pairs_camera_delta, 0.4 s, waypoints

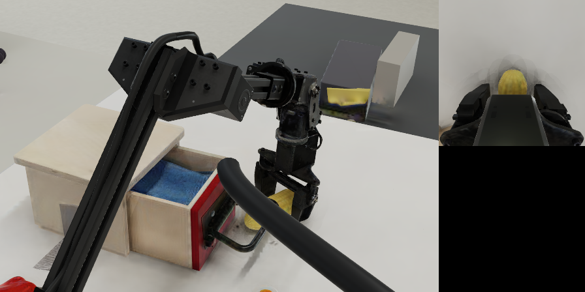R 82 71 823, -6 87 49, 65 41 -64, 56. Camera 525, 0 -84 -54

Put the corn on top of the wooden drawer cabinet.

position x=-1 y=+2 z=+0 rotation rx=-0.3 ry=-0.2 rz=+0.4
